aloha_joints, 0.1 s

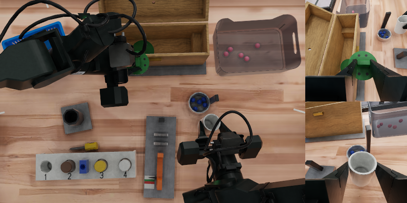R joints 20 113 65 -53 54 117, 28 -136 63, 81 15 -57, 8 -98 -15, 42. L joints 25 96 67 -19 10 18, 164 41 145, 13 -67 -73, -99 -9 -10, 22. Camera 2 1 858, 11 0 -99, 0 -100 0
[0.434, 1.675, 1.172, -0.328, 0.170, 0.320, 0.27, 0.355, 1.975, 1.130, -0.932, 0.942, 2.041, 0.52]

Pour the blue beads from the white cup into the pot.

[0.434, 1.675, 1.172, -0.328, 0.170, 0.320, 0.00, 0.386, 1.958, 1.047, -0.892, 0.998, 1.986, 0.00]
